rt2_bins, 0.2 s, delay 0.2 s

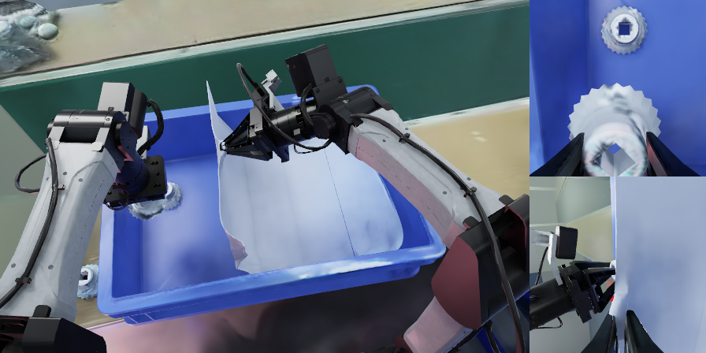R 382 -5 263, 19 87 -45, -5 -44 -89, 9. L 368 159 188, 20 2 -98, -3 -100 -3, 40. Camera 4 26 788, 50 -12 -86, -24 -97 0

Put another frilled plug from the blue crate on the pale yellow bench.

0 128 128 128 128 128 128 255 129 151 129 127 128 128 163
